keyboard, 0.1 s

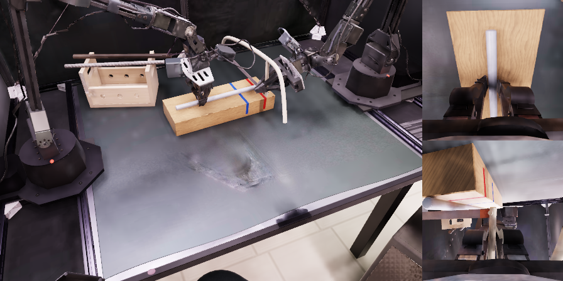R 129 502 758, -92 33 -23, 22 -7 -97, 1. L -36 534 747, 12 99 5, -38 0 93, 13. Camera 596, -1 68 73, 100 1 0

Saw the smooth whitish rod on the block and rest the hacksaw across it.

R> d6 r2 s17 k1 e1 x1 L> x13
